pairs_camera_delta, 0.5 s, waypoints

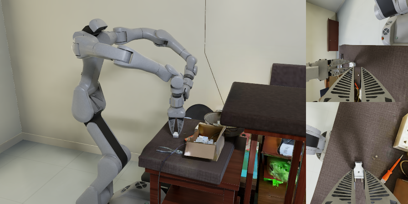R 135 179 1821, 1 90 44, 99 3 -9, 27. L 160 48 1972, -30 81 -50, 17 57 80, 17. Camera 823, 0 -94 -34

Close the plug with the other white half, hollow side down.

R: position x=+2 y=+1 z=+3 rotation rx=+0.2 ry=+0.3 rz=+0.6 grip=-3 | L: position x=+0 y=+0 z=+0 rotation rx=+0.2 ry=-0.5 rz=+0.3 grip=+1
